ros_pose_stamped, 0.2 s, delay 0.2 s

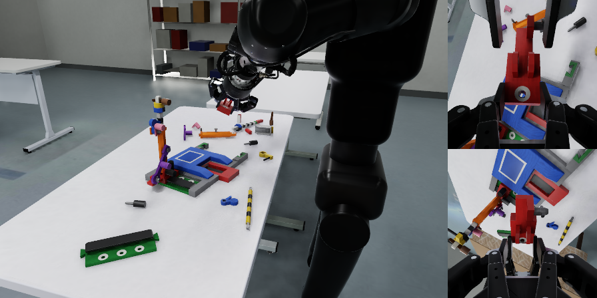R 356 18 244, 19 63 -75, -87 -24 -43, 42. L 358 70 209, 49 -56 -67, -87 -25 -42, 41. Camera 28 912 470, 34 -85 -40, -93 -37 0
right_pose: {position: {x: 0.3556, y: 0.0184, z: 0.2442}, orientation: {x: -0.782, y: 0.513, z: 0.098, w: 0.340}}
right_gripper: {position: 0.0421}
left_pose: {position: {x: 0.3582, y: 0.0703, z: 0.2090}, orientation: {x: 0.680, y: -0.609, z: 0.404, w: 0.051}}
left_gripper: {position: 0.0406}

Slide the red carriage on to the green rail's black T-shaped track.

right_pose: {position: {x: 0.3572, y: 0.0256, z: 0.2343}, orientation: {x: -0.781, y: 0.513, z: 0.100, w: 0.342}}
right_gripper: {position: 0.0417}
left_pose: {position: {x: 0.3579, y: 0.0704, z: 0.2088}, orientation: {x: 0.681, y: -0.609, z: 0.404, w: 0.051}}
left_gripper: {position: 0.0000}
